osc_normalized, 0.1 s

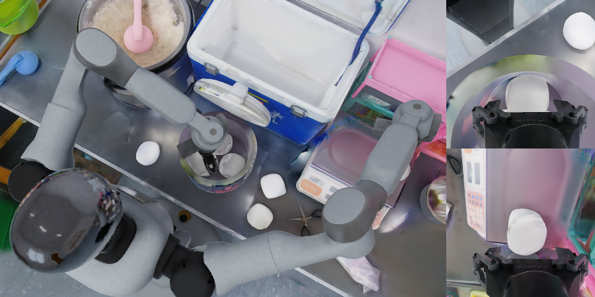R 585 -601 222, 4 -32 -95, 99 11 0, 100. L 306 -41 113, -9 6 -99, 54 84 0, 98. Camera 76 -245 1397, 23 12 -97, 48 -88 0

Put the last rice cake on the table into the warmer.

[0.000, 0.000, 0.000, 0.000, 0.000, 0.000, -0.97, 0.008, -0.005, 0.126, 0.000, 0.000, 0.000, -0.94]
